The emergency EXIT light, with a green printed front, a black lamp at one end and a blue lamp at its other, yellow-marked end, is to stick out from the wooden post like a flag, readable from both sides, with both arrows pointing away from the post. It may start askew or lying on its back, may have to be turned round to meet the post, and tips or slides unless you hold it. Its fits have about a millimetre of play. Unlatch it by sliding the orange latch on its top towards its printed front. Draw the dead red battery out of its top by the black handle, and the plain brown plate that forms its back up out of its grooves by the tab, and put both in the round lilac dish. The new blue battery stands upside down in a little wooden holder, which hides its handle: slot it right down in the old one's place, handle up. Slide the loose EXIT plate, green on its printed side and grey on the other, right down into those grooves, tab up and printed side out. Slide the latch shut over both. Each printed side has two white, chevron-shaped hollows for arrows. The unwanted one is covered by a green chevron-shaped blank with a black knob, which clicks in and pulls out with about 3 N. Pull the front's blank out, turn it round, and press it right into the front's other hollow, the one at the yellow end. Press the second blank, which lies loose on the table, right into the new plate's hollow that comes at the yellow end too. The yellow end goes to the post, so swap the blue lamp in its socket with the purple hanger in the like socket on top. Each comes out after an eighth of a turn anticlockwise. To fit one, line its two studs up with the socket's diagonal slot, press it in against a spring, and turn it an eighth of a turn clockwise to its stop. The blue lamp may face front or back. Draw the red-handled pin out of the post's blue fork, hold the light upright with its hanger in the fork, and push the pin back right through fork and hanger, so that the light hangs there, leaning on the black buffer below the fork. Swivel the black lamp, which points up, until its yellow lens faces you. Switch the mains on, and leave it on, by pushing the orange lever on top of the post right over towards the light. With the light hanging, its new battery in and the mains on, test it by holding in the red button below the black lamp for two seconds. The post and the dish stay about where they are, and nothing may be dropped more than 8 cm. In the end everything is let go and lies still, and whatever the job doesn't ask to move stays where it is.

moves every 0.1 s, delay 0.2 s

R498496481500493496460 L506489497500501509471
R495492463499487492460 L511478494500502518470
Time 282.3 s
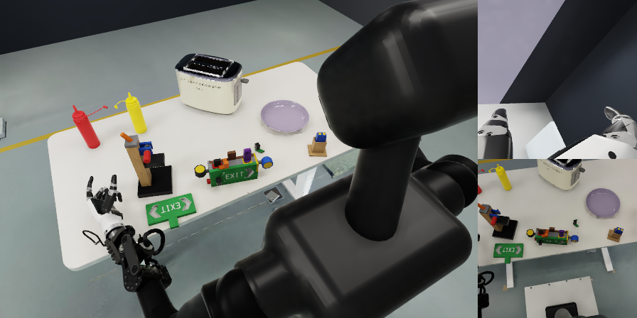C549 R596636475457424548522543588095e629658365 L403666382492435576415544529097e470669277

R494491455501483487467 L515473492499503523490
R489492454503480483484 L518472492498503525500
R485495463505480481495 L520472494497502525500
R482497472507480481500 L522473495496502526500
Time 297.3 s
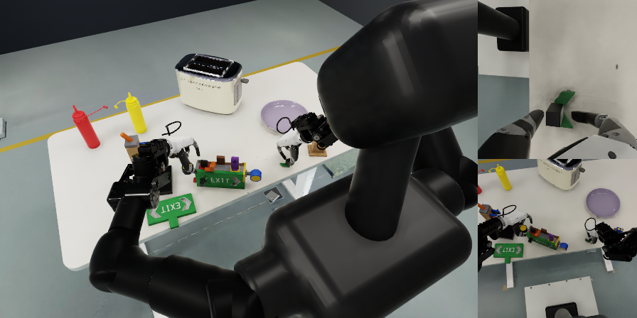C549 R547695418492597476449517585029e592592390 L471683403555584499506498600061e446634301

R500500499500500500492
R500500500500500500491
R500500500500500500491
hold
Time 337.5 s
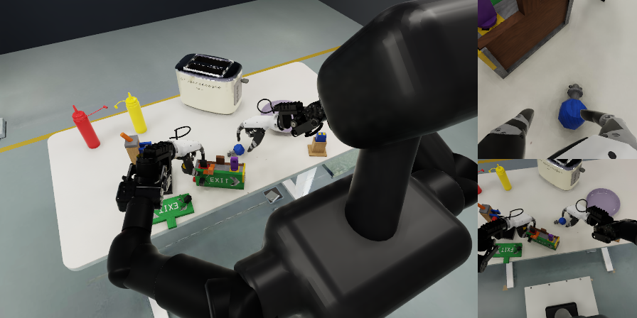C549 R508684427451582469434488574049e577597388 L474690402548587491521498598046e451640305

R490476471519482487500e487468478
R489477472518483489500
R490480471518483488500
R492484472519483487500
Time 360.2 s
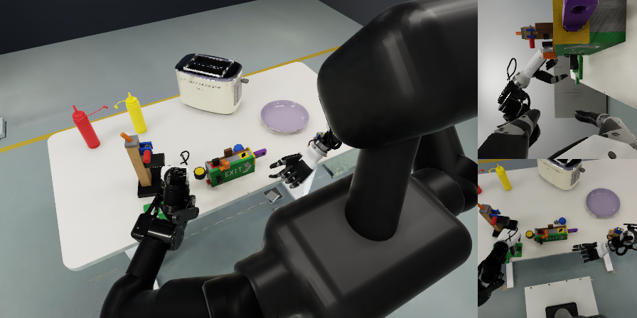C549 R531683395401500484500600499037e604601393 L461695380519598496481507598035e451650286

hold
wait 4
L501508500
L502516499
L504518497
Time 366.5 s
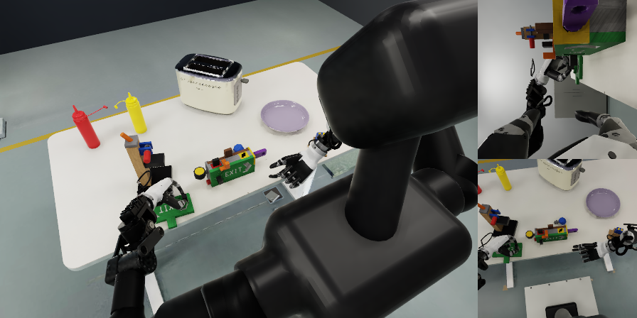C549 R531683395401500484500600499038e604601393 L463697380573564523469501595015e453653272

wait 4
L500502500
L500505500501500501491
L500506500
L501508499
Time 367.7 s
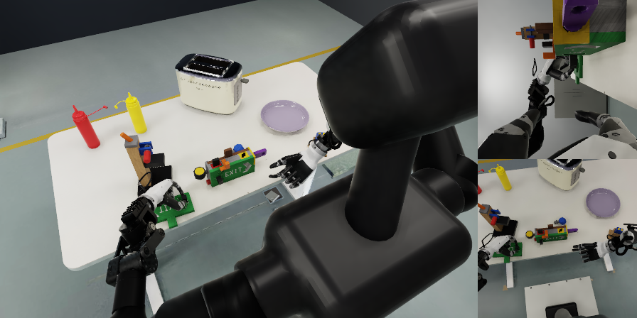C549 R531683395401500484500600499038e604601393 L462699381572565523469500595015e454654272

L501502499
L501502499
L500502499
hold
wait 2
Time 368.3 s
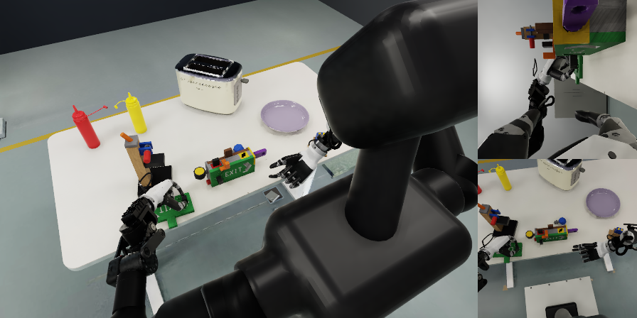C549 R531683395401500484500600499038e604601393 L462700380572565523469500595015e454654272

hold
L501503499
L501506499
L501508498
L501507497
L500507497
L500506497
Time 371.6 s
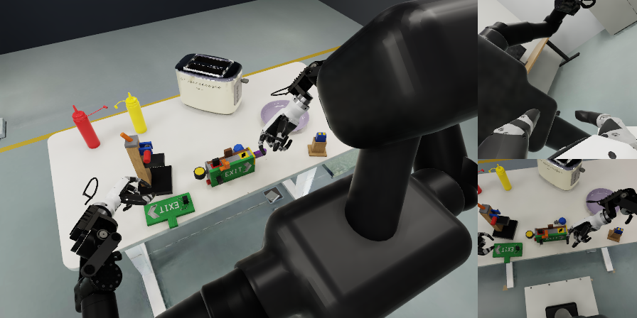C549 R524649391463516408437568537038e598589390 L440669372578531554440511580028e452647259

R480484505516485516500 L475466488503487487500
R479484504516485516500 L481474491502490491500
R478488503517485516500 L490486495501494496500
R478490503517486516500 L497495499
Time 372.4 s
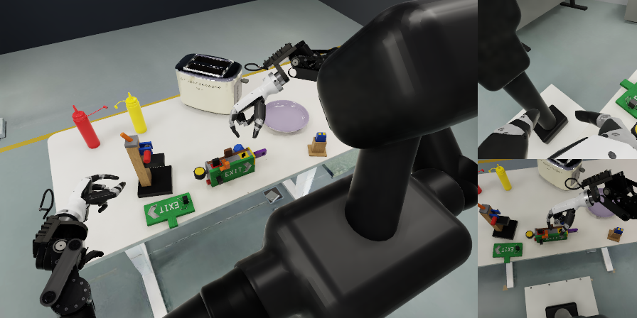C549 R508640395488552415404516524038e591594391 L428653367569513571428521566028e451642254

R481505502521486512500
R482508502522487511500
R483512502522487509500
R485516502522487508500 Le497490497
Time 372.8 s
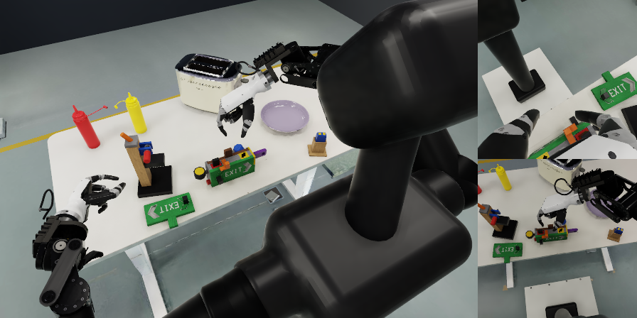C549 R498641397492577437400491502038e586594390 L428653367569513571428521566028e451640253

R486520502523488507500 Le497490497
R486524503524489506500
R487527503525489504500
R489529503525489503500
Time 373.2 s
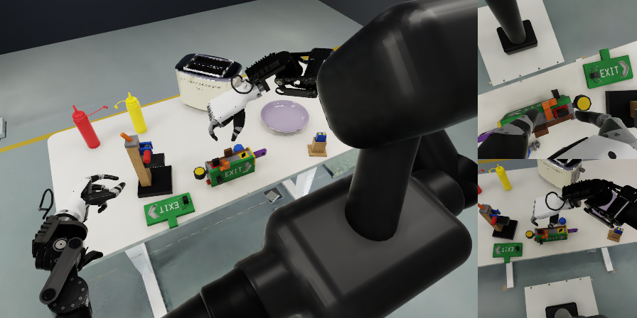C549 R492649399491594466403484480038e582594389 L428653367569513571428521566028e450639252

R490531502525490502500
R490534503525491501500
R492534502523492500500
R493534502521493499500
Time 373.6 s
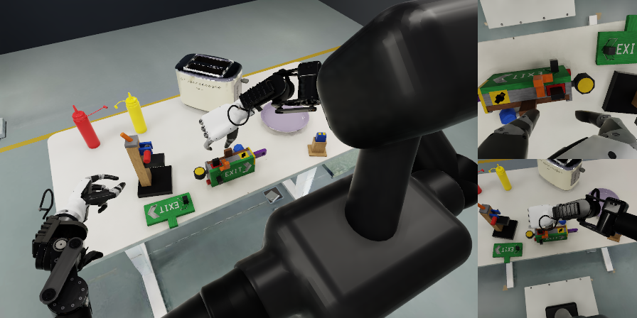C549 R488659401490599498407490464038e579594388 L428653367569513571428521566028e450638252

R497520499511496499500
R499507496
hold
hold
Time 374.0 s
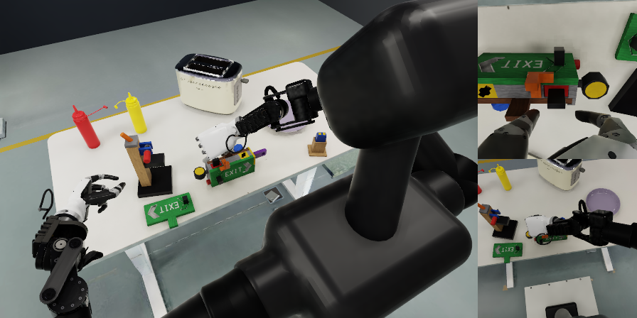C549 R485669401490597521410500456038e573596386 L428653367569513571428521566028e450638252

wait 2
R499508502
R498516504
R499518504
R499514503
R500507501
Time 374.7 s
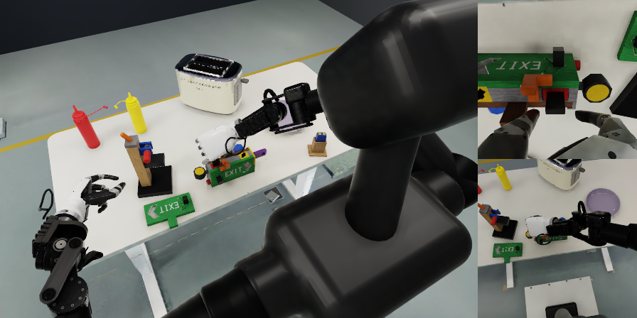C549 R485673402490597521410500455038e572598387 L428653367569513571428521566028e450638252

R500503500
hold
hold
hold
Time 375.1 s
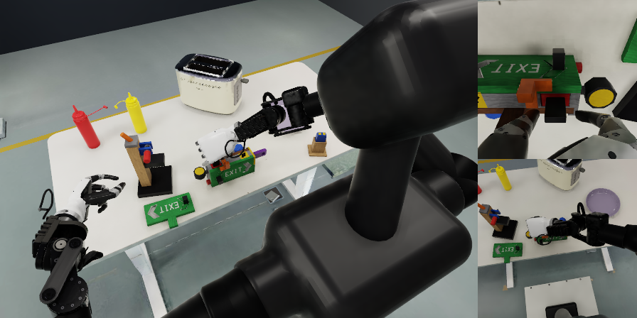C549 R484676403490597521410500456038e571600387 L428653367569513571428521566028e450638252

hold
R500500500501500500460
R500500500501500500460
R500500499500500500485
R500500499500500500485
R500500499500500500485
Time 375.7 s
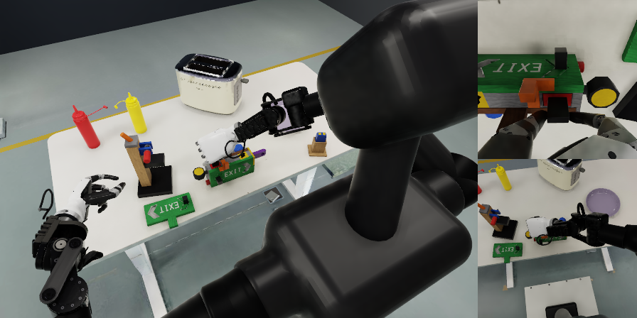C549 R484676403490597521410500456021e571600387 L428653367569513571428521566028e450638252

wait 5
R500493500
R500486500
R500475502
R499468502
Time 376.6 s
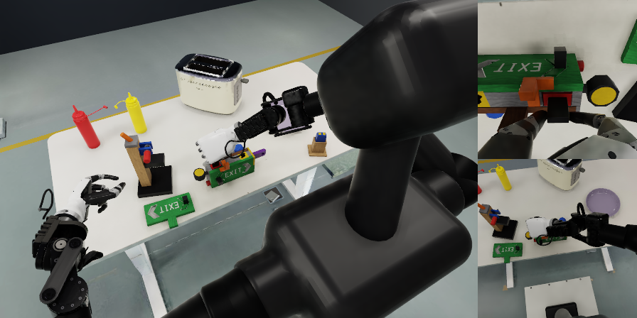C549 R485674402490597521410501455021e572598386 L428653367569513571428521566028e450638252

R499465502
R499465502
R496472504498502503490
R493479505496504506490
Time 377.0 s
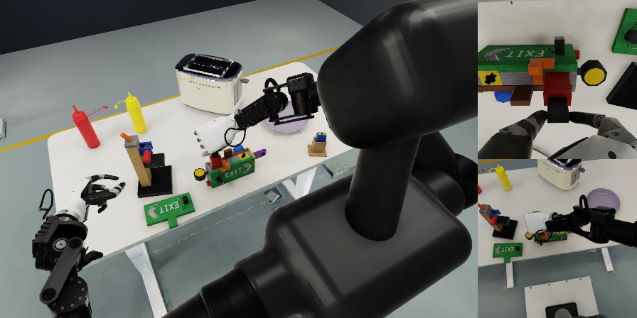C549 R485663402490597521410501455021e574593386 L428653367569513571428521566028e450638252

R490484511492509510490
R487485516488513513490
R489486523486516514490
R490486528485518515490
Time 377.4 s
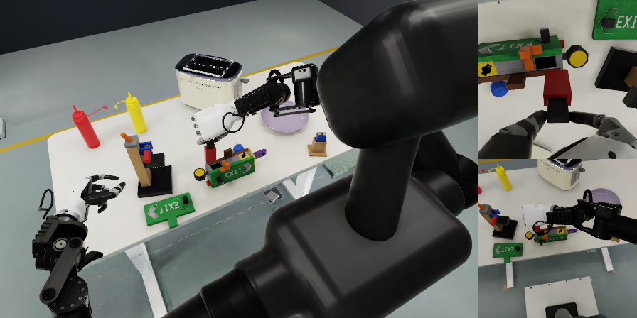C549 R481654406480597511407484467021e577592387 L428653367569513571428521566028e450638252

R495487533485519515490
R499489536485519515490
R505491541485520514490
R509494543485520513490
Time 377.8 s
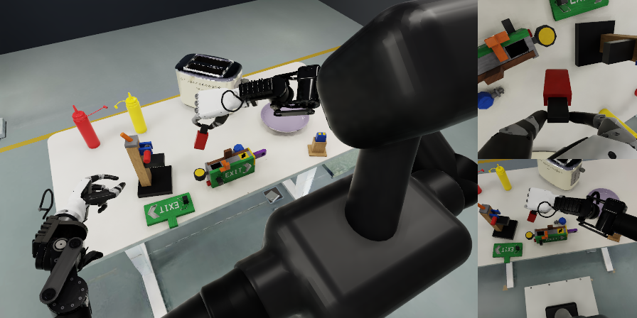C549 R479649416462593498408462494021e580598390 L428653367569513571428521566028e450638252

R514496545486521513490
R518499547486521512490
R524503548485521511490
R529506549485522511490
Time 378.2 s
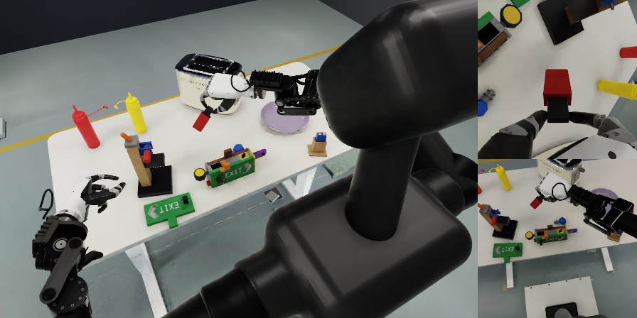C549 R484648435442581492422448534021e586606393 L428653367569513571428521566028e450638252

R534510549486523510490
R538513549486523509490
R542517546486522509490
R545519543486522508490
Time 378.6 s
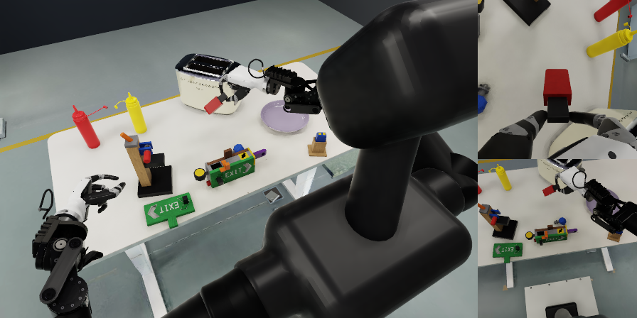C549 R497652454429570497447449568021e591612394 L428653367569513571428521566029e450638252

R548522539487521507490e512510501
R549523537487521507490
R551526533488521506490
R552526529488520506490
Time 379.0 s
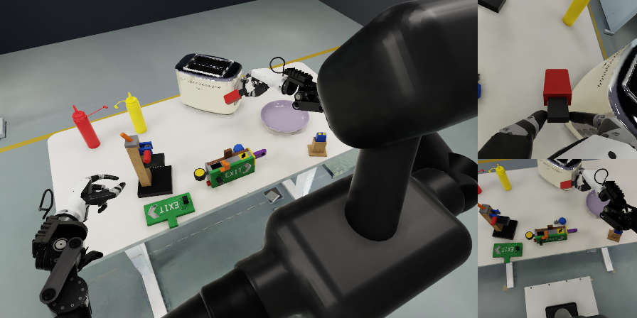C549 R515661469421561506477461589021e596617394 L428653367569513571428521566029e450638252

R554528526488520506490
R555529523488520505490
R555530518488519505490
R556529516489519505490
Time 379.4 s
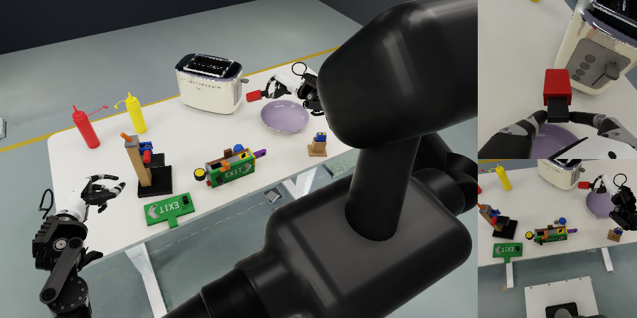C549 R533670477420557517503475597021e601622394 L428653367569513571428521566029e450638252

R552528512490517504490
R547525508491515503490
R537522505493512503490e506503499
R529519504495509502490
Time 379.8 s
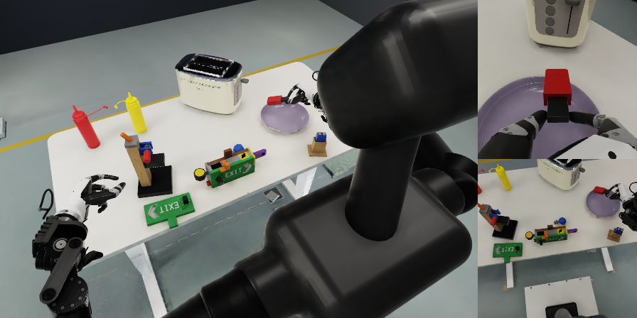C549 R553682482421555528528492596021e605626393 L428653367569513571428521566029e450638252

R516517503498504499490
R505518501
R500512499
R501505500
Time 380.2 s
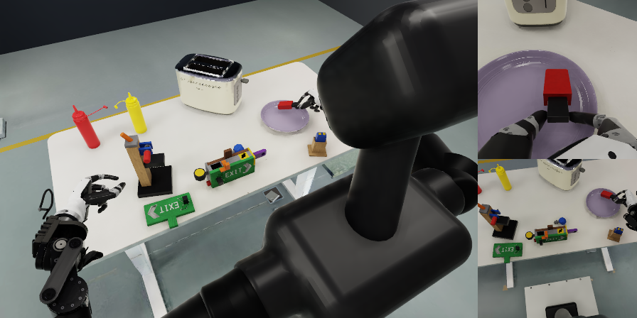C549 R563690483423555533538498592021e606629392 L428653367569513571428521566029e450638252

R502500501
hold
hold
R502500501
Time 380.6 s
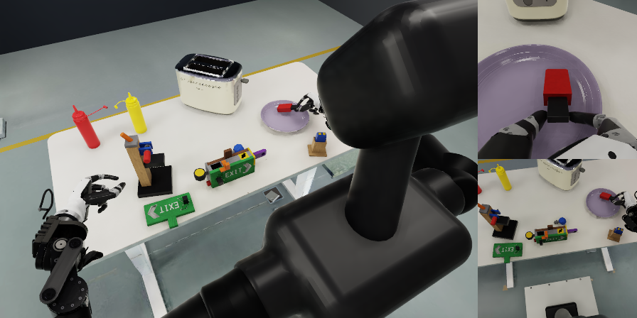C549 R562692483423555532538499592021e605630392 L428653367569513571428521566029e450638252

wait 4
R500499501500500501524 L508511504499504505500
R500500500500500501524 L516522508498508510500
R500501499500500500512 L527533513497513514500
R499501499500500500505 L533541516497516517500
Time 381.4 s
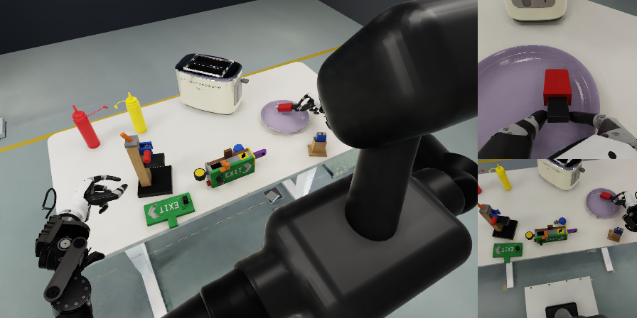C549 R563692483423555533539499592031e605630392 L431658368572520567430517570029e450640254

R509493496 L537545518496517519500
R517486493 L538546519495517520500
R519482487499499501500 L537544519496517519500
R513483481497498502500 L536543518496516518500
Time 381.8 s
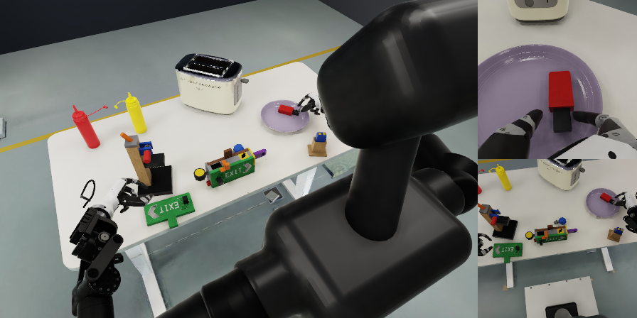C549 R566689482423555533538499592032e610627392 L445679374575546547446504584029e451645260

R512480470496496501500 L529534515497513514500
R512476461497495501500 L523525512498510511500
R513474454498493499500 L511512507499505506500
R515475450498492498500 L505502503
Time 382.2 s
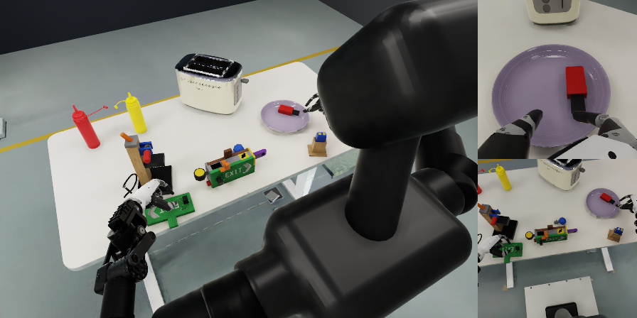C549 R570682469420555525533504594032e625617388 L457695379570565529463498593029e451649267

R516479449499490495500 L500499502
R517484448500489492500
R515495452501488490500
R515504457502487488500
